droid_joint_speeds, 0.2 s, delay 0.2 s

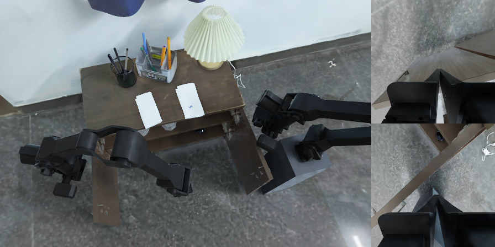R joints 43 60 22 -42 -1 -7, 114 -119 -4, 12 13 -98, 77 -64 1, 0. L joints 67 112 70 -47 0 2, 131 554 -2, 1 4 -100, 91 -41 -1, 0. Camera -165 266 900, 39 -11 -91, -26 -97 1

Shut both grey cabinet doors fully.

[0.19, 0.29, -0.05, 0.35, 0.03, 0.19, 1.00, -0.03, -0.02, -0.23, 0.21, 0.00, -0.03, 1.00]
